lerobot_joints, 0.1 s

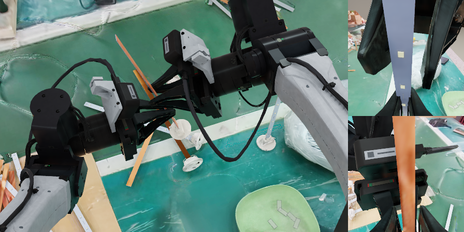R joints -1 98 90 -49 -66 -59, 388 -84 288, 24 91 -35, 97 -23 7, 23. L joints -22 112 70 38 66 4, 390 -95 234, 4 -100 -3, -100 -4 0, 9. Camera 2 4 848, 51 -15 -84, -32 -95 -3
{"right_j1.pos": -1.2, "right_j2.pos": 98.1, "right_j3.pos": 89.9, "right_j4.pos": -49.2, "right_j5.pos": -65.7, "right_j6.pos": -58.9, "right_grip.pos": 23, "left_j1.pos": -22.1, "left_j2.pos": 112.1, "left_j3.pos": 69.9, "left_j4.pos": 37.8, "left_j5.pos": 65.7, "left_j6.pos": 4.3, "left_grip.pos": 9}

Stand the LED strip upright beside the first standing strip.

{"right_j1.pos": -1.2, "right_j2.pos": 98.2, "right_j3.pos": 90.3, "right_j4.pos": -49.6, "right_j5.pos": -65.9, "right_j6.pos": -59.2, "right_grip.pos": 24, "left_j1.pos": -22.2, "left_j2.pos": 112.0, "left_j3.pos": 69.6, "left_j4.pos": 37.5, "left_j5.pos": 65.6, "left_j6.pos": 4.3, "left_grip.pos": 0}
